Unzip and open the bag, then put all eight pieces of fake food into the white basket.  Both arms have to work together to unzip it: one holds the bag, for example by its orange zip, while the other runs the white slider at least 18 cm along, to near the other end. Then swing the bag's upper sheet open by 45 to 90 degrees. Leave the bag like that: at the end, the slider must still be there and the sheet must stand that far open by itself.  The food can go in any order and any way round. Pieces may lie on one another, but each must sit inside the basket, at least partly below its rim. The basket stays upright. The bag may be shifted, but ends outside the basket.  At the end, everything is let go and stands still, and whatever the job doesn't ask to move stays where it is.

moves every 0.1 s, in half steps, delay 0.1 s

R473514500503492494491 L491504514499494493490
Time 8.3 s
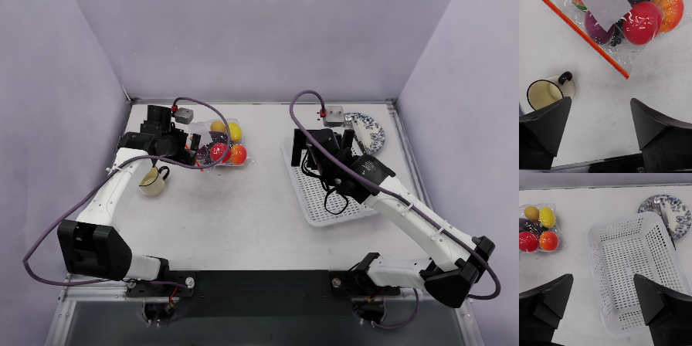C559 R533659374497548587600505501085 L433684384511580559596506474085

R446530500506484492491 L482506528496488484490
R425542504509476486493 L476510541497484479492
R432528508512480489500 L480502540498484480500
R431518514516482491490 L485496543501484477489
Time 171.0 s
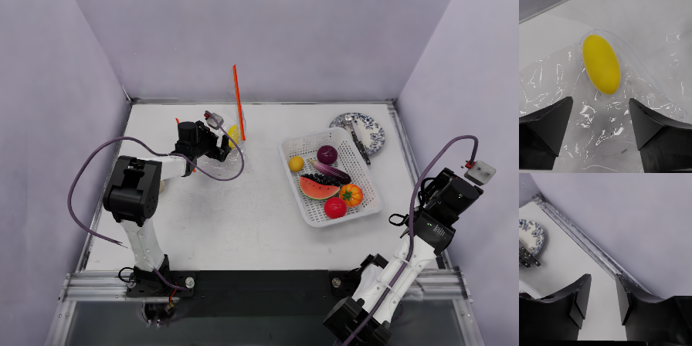C559 R622671348565535567572501430034 L459713421551541576583499445081

L509524522502498490500
L510524523502498490500
L509522522500498492500
L508518517500498494500
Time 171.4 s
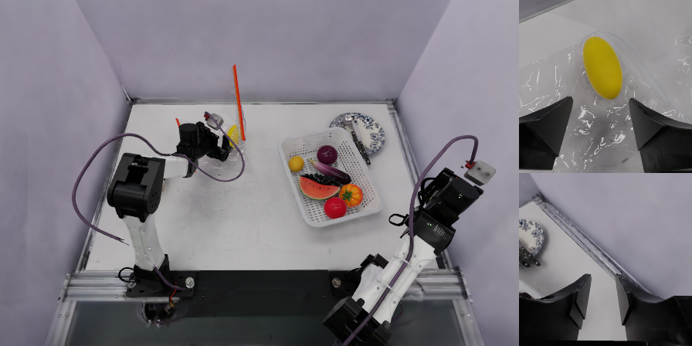C559 R622671348565535567572501430034 L460716422551539577584496446081

L506512516
L505506514
L502508514
L502510514
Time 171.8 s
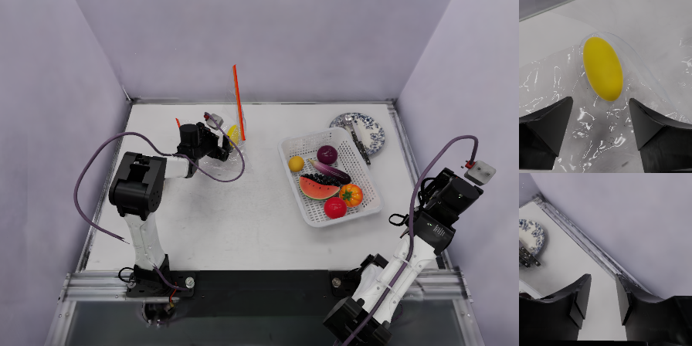C559 R622671348565535567572501430034 L460716423551538577584496446081

L502512514
L504512510
L501510504
L500504500
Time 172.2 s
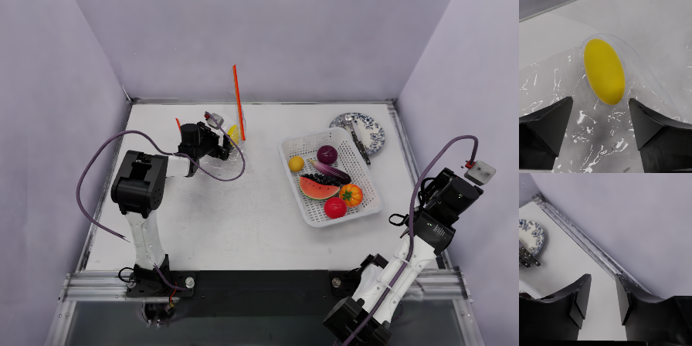C559 R622671348565535567572501430034 L460717424551538577584495446081

hold
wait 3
L511506515
L521512526
L529526541
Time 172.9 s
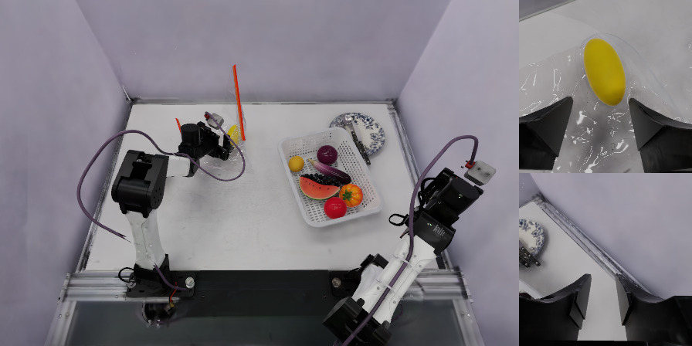C559 R622671348565535567572501430034 L461717426551537577584495447081

L535540541
L530542532
L523536525
L513520518
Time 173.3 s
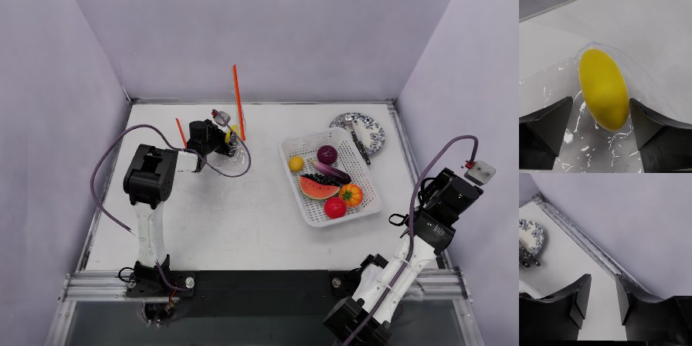C559 R622671348565535567572501430034 L466722432552538576584494446081

L509508513
L507502507501500499490
L504502502500500500490
L504504499500500500492
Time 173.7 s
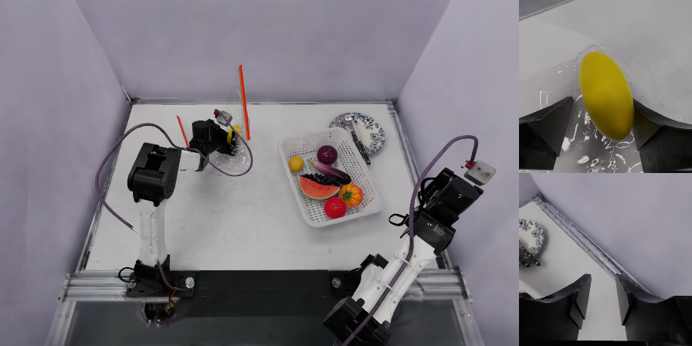C559 R622671348565535567572501430034 L466724434551538577584495446073

L504504499
L504504499
L503504497
L501504499499500501460
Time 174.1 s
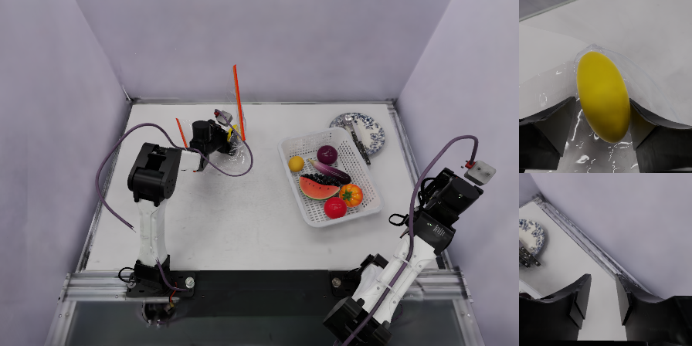C559 R622671348565535567572501430034 L467724434552537577584495446072

L500502500500500500460
L500502500500500500460
L500502500500500500460
L499502499500500500460
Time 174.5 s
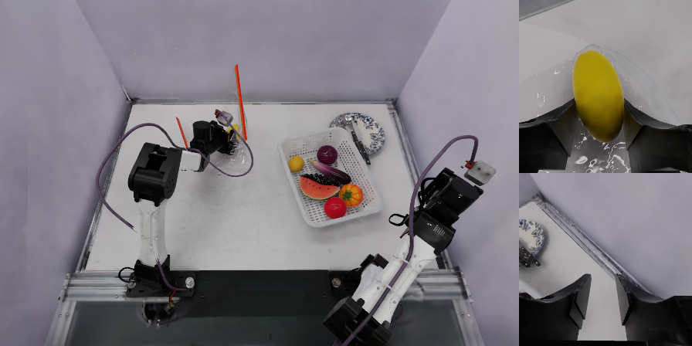C559 R622671348565535567572501430034 L467724434552537577584495446056

L499502499500500500460
L479466495
L458432492
L440398487
L426366484
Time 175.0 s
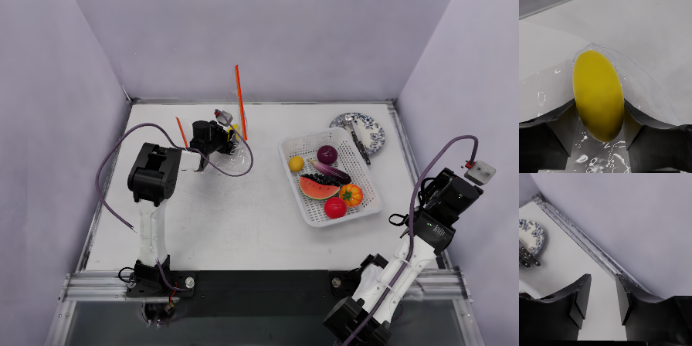C559 R622671348565535567572501430034 L465722433551539576585493447056

L420344484
L427348480504504502490
L454396480500508503490
L478440479497508503490
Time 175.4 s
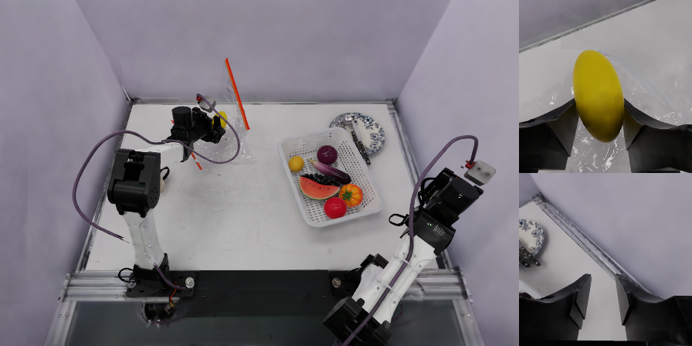C559 R622671348565535567572501430034 L453701434549536580586495450056

L497476479496510501490
L500490479494508503490
L499484484499508501490
L499480487501506501490
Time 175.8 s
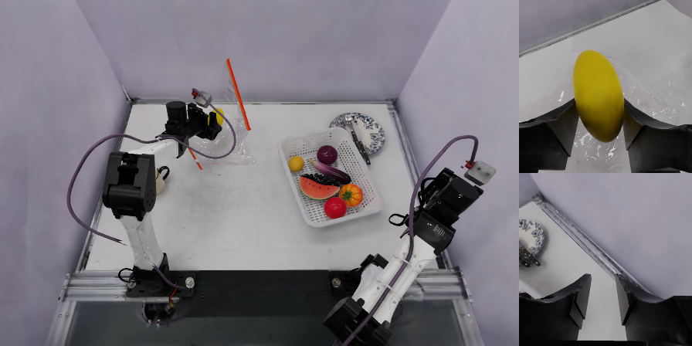C559 R622671348565535567572501430034 L453701432550539577585493448056

L498476491504506502490
L496472496506502500490
L496476498
L496486501
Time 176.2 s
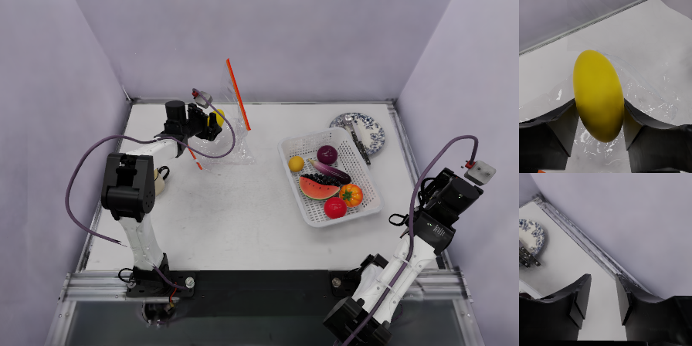C559 R622671348565535567572501430034 L453698431552538577584494446056

hold
L499508501
L499508501
L499508501
L500508500
L500508500
L500508500
L500508500
L500508500
L500508500
L503506470490496504490
L508506441481494506490
L512504413473490509490
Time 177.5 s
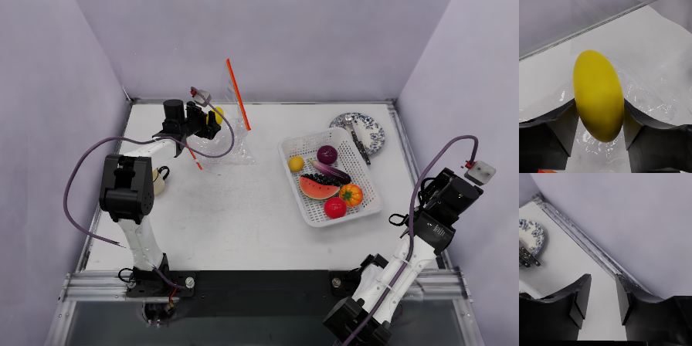C559 R622671348565535567572501430034 L452699429550540576585494447056

L512488427480492508490
L517480424478492509490
L515490419476488509490
L511508400464484511490
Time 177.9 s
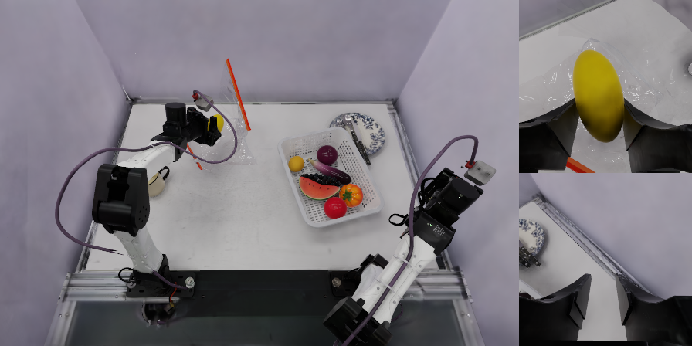C559 R622671348565535567572501430034 L454696421547547575586493450056

L509512415470488509490
L509506415470486509490
L507508413468484510490
L512512394465482513490
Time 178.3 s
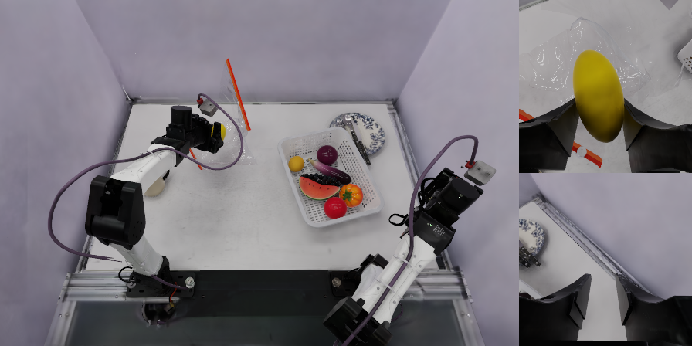C559 R622671348565535567572501430034 L456695409541558570589491456056

L511508414471488510490
L512506413474486510490
L511508414473484512490
L517510400468482513490
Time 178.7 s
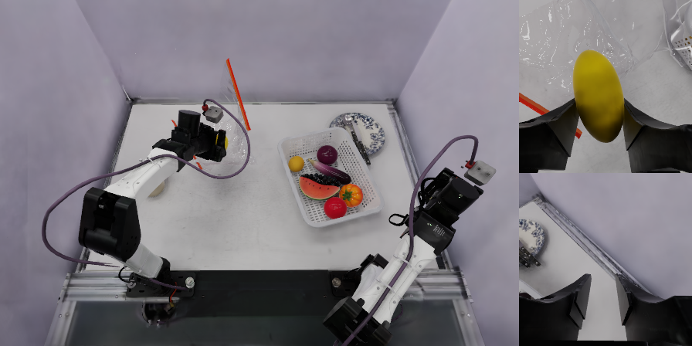C559 R622671348565535567572501430034 L459695398535567565591491460056

L515506419474486510490
L519502420477486510490
L523498425478484512490
L533492418477484513490
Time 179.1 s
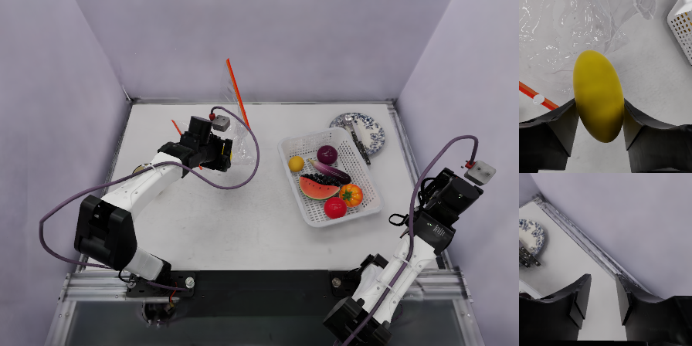C559 R622671348565535567572501430034 L463696387532574559592490463056

L556480425485488511490
L564472439491490508490
L564472452495488507490
L569474475503492506490
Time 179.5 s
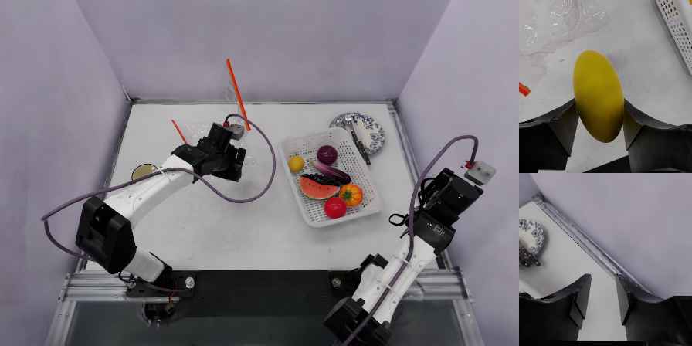C559 R622671348565535567572501430034 L474694377529579554593491464056

L572482496507494505490
L575496510508496506490
L577498525513498505490
L582492536518500502490
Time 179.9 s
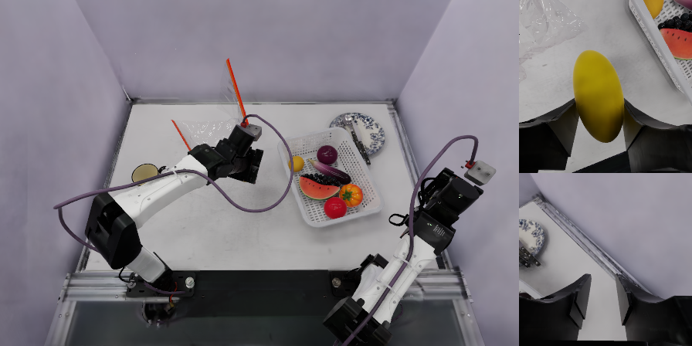C559 R622671348565535567572501430034 L488691375529578556592493462056

L587482545524500500490
L562482538520498498490
L563482540523500498490
L568484541523502498490
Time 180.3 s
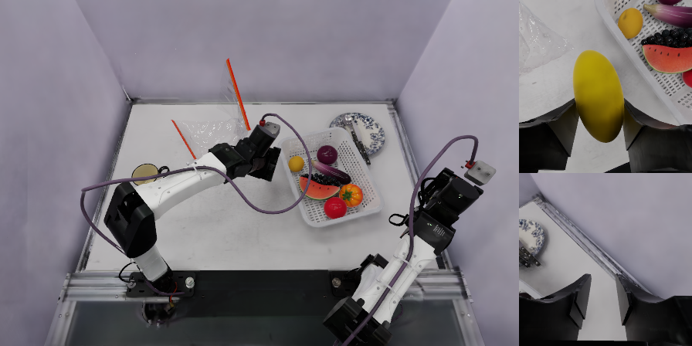C559 R622671348565535567572501430034 L498690379532573560591495459056

L584482550526504498490
L570486538521504500490
L569490537520504501490
L569488540520504501490
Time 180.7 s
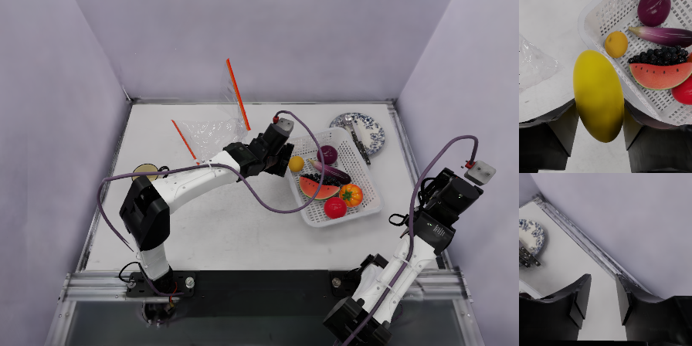C559 R622671348565535567572501430034 L509690384535568565590496456056

L586484549524506500490
L569490537520504501490
L566500534518504502490
L569502534518504502490
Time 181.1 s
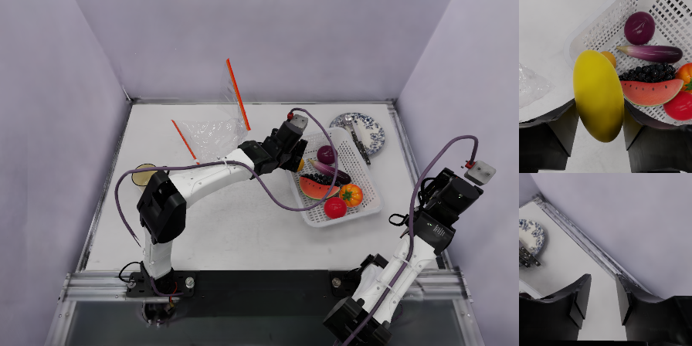C559 R622671348565535567572501430034 L519690389538563568588499452056

L584500545520504501490
L589518546518504502490
L583536543515504502490
L573546541514504503490
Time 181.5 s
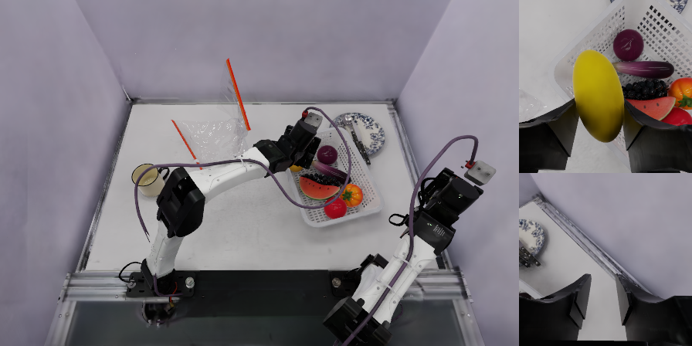C559 R622671348565535567572501430034 L531693395540559570586501450056

L558554539513502502490
L547550533513500502490
L537544529511500500490
L531532525510500499490
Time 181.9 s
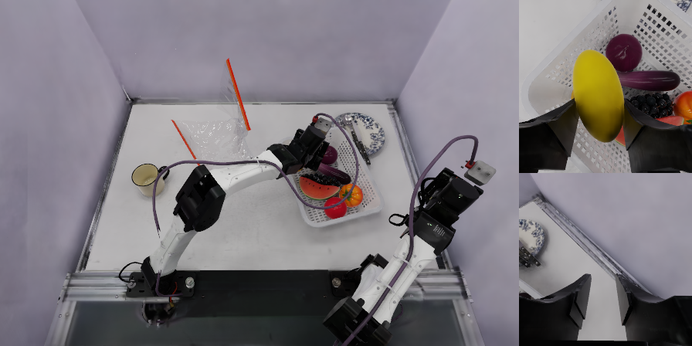C559 R622671348565535567572501430034 L537704400540559570585503448056

L529522522511500498490
L523510517509498498490
L519508515509498498490
L516508512507498499490
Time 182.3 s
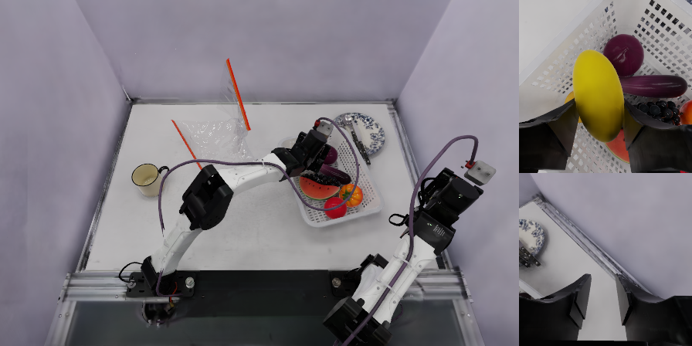C559 R622671348565535567572501430034 L540708402541557571585504448056

L515512513507498499490
L514516512506498500490
L512516510506498500490
L512516510506498500490
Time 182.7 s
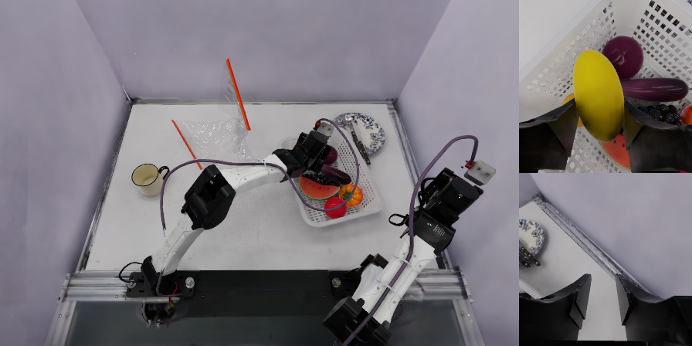C559 R622671348565535567572501430034 L541710402542557571585503448056

L512512510506498500490
L511508509506498500516
L510506505506500503516
L510502505506500500516
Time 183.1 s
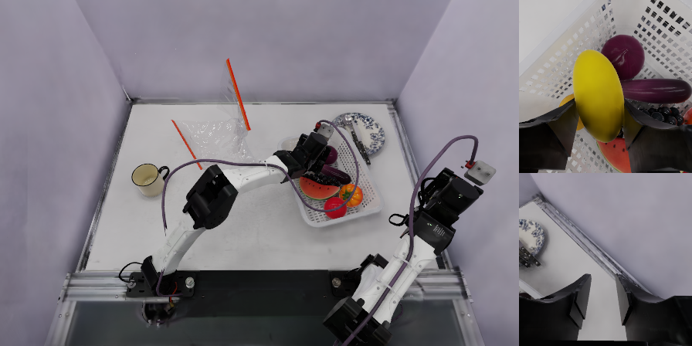C559 R622671348565535567572501430034 L541712403542556571585503448069

L510500505
L508502503
L506504503
L500506503
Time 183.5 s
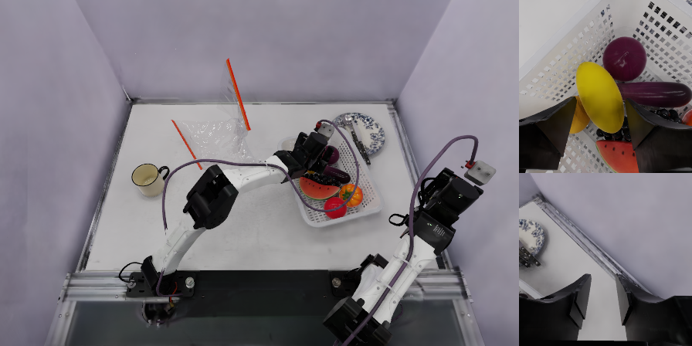C559 R622671348565535567572501430034 L542711404542555572585503447071

L499506501
hold
hold
hold
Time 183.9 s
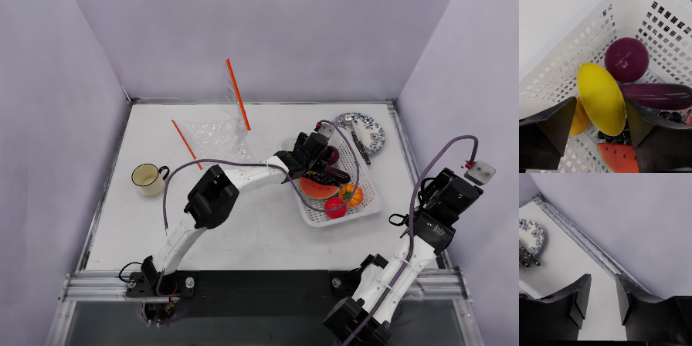C559 R622671348565535567572501430034 L542711404541554573585505448071

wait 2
L496468487
L490434477
L483398467
L476362459
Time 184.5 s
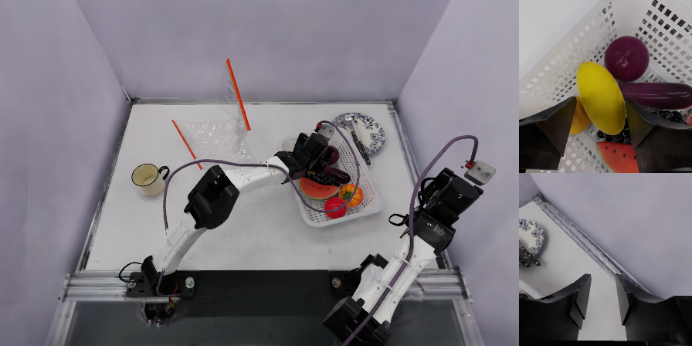C559 R622671348565535567572501430034 L541712403540556572585506448071

L480360469
L472350466505498493500
L462364459503496494500
L443388444
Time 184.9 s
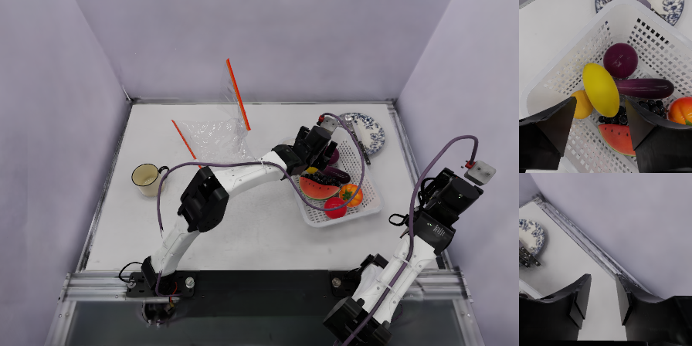C559 R622671348565535567572501430034 L540695399542554573585506448071

L435396432
L443424444
L458450463
L472476482
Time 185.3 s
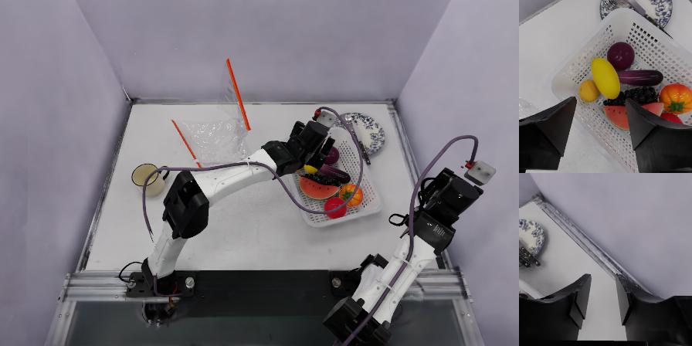C559 R622671348565535567572501430034 L535682392543552574585506447071

L477500486493498504500
L479502486493498504500
L481498488494498503500
L482496489
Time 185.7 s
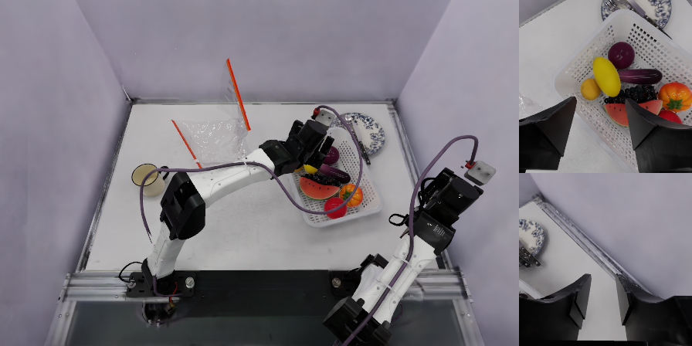C559 R622671348565535567572501430034 L533683392541554573585506448071

L488490492
L493482495
L499478499
L501486501
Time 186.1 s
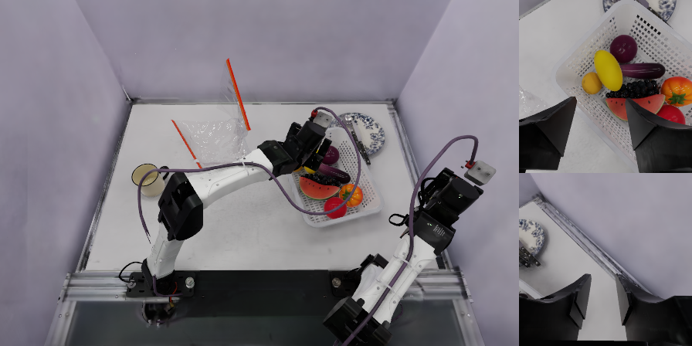C559 R622671348565535567572501430034 L532682390540555573585506448071

L503496503
L504504502
L504504502
L504504502
L504504502
L504504502
L504504502
L504504502
L504504502
L504504502
L504504502
L504504502
L504504502
L504504502
L504504502
L504502502
L503504503
L501504501
hold
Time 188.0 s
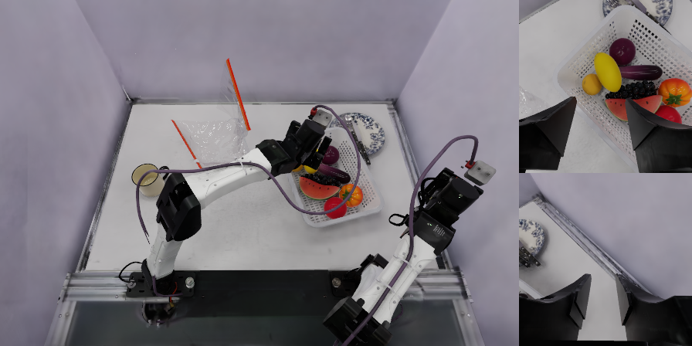C559 R622671348565535567572501430034 L532681390541554573585505448071

hold
hold
hold
hold
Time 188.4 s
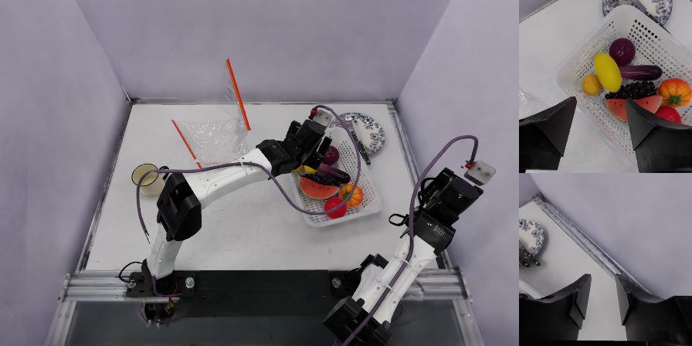C559 R622671348565535567572501430034 L532682390541554573585505448071

done
